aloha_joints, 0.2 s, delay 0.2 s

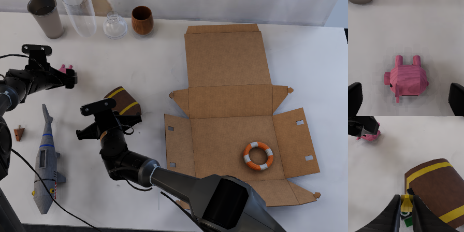R joints 57 136 -105 -68 36 90, 371 194 88, 77 31 -56, 37 -93 0, 11. L joints 9 117 -72 -59 16 67, 506 365 59, 65 -5 -76, -7 -100 1, 89. Camera -3 3 857, 44 1 -90, 5 -100 2
[0.161, 2.048, -1.256, -1.036, 0.279, 1.178, 0.90, 0.996, 2.366, -1.834, -1.184, 0.623, 1.571, 0.11]

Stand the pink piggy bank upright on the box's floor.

[0.143, 2.177, -1.358, -1.036, 0.253, 1.182, 0.90, 0.999, 2.366, -1.826, -1.190, 0.619, 1.578, 0.00]
